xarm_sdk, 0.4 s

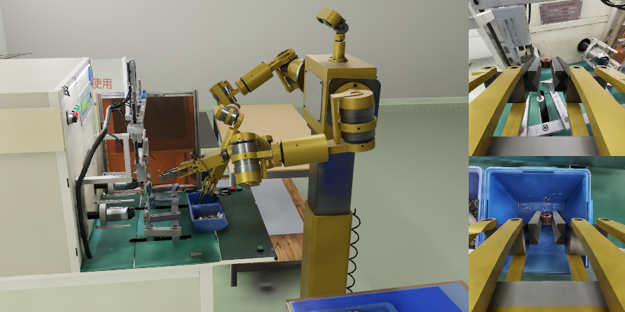R 455 -88 33, 42 5 -91, 11 -99 0, 16. L 587 106 238, 92 -13 -36, -17 -98 -8, 15. Camera 513 1776 917, -10 -93 -34, -99 10 0
right.set_servo_cartesian([455.0, -87.6, 33.2, 180.0, -25.0, 6.3])
right.set_gripper_position(152)
left.set_servo_cartesian([586.6, 106.2, 237.5, -167.7, -68.4, -21.1])
left.set_gripper_position(143)

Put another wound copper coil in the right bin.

right.set_servo_cartesian([454.6, -88.0, 27.2, 179.9, -25.0, 6.3])
right.set_gripper_position(292)
left.set_servo_cartesian([586.6, 106.0, 237.7, -167.8, -68.4, -21.0])
left.set_gripper_position(81)
